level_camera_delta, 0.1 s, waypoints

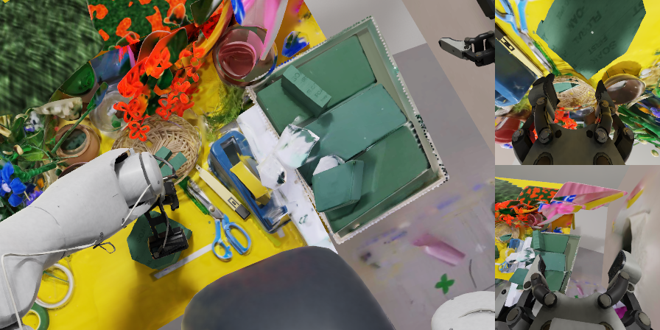R 355 898 416, -48 55 68, 81 -3 59, 121. L -190 1185 160, 1 100 0, -94 1 -34, 69. Camera 1281, 0 98 19, 100 0 0

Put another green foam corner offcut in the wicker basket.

R500499500499500500500 L498532500499500501501
